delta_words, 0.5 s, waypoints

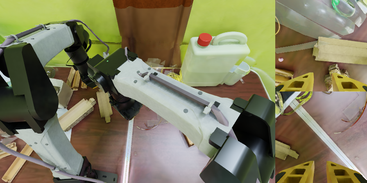R -63 457 183, -1 100 2, 71 2 -70, 14. L -215 486 331, 8 99 -8, 47 -11 -88, 21. Camera 575, -6 87 50, 100 7 0

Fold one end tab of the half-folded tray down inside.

R left 90 down 56 away 6 tipnear 6 cw 12 tipleft 6 close 11 L down 22 away 15 tipnear 1 cw 10 tipleft 2 close 6
